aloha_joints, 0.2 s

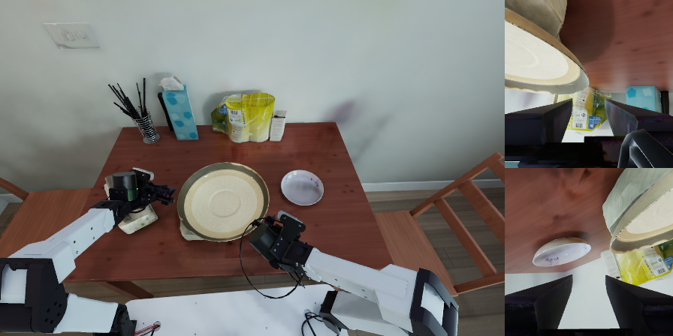R joints 51 68 36 -23 50 68, 261 -169 146, 83 -15 -53, 36 88 32, 37. L joints -5 86 52 -5 22 9, 405 210 149, 68 -42 -60, 44 89 -12, 37. Camera -71 -67 831, 63 -3 -77, -5 -100 0
[-0.092, 1.493, 0.900, -0.093, 0.390, 0.157, 0.43, 0.896, 1.183, 0.637, -0.405, 0.876, 1.181, 0.42]

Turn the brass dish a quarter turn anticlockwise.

[-0.116, 1.702, 1.171, -0.322, 0.457, 0.225, 0.42, 0.911, 1.334, 0.789, -0.573, 0.822, 1.411, 0.42]
